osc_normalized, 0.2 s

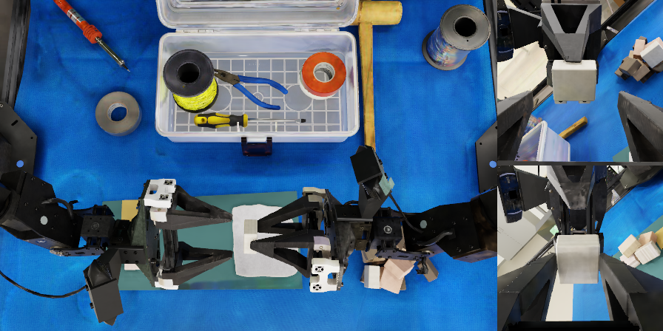R -124 -5 167, 0 100 -1, 71 -1 -71, 29. L -127 42 166, -2 -100 1, -71 1 -71, 56. Camera -159 6 785, 20 1 -98, 1 -100 -1

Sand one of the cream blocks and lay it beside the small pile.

[-0.006, 0.002, 0.002, 0.000, 0.000, 0.000, 1.00, -0.001, -0.034, -0.001, 0.000, 0.000, 0.000, -0.78]
